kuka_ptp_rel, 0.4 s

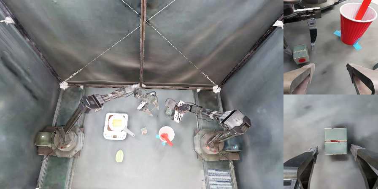R joints -49 -1 54 51 17 -74, 214 -225 25, 17 43 -89, 93 -37 -1, 57. L joints 37 46 -25 119 -68 -81, 199 -101 88, -55 -64 -54, -77 64 2, 58. Camera -220 5 1234, 43 -1 -90, 2 -100 2

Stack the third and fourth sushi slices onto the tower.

R: PTP_REL {A1 -0.05, A2 0.05, A3 -0.06, A4 0.16, A5 0.16, A6 -0.39}
R: GRIP(58.2)
L: PTP_REL {A1 -2.03, A2 5.97, A3 -6.83, A4 -0.26, A5 10.34, A6 -7.48}
L: GRIP(58.4)
